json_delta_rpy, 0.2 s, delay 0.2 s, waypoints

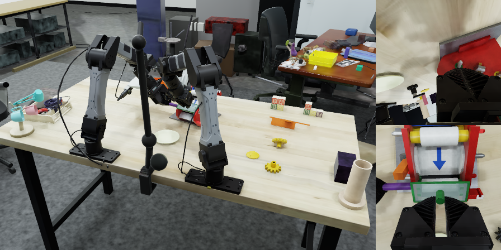R 352 -5 104, 56 -13 -82, -20 -98 1, 14. L 398 107 72, 15 -61 -78, 91 -22 35, 0. Camera -879 -484 740, 81 31 -49, 36 -93 0

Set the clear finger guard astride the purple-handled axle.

{"right": {"position": {"x": 1.6, "y": -0.5, "z": -2.3}, "rotation": {"roll": 0.1, "pitch": 0.6, "yaw": 0.2}, "grip": 0.00}, "left": {"position": {"x": -2.5, "y": -7.5, "z": 4.8}, "rotation": {"roll": -1.7, "pitch": -0.1, "yaw": -0.9}}}
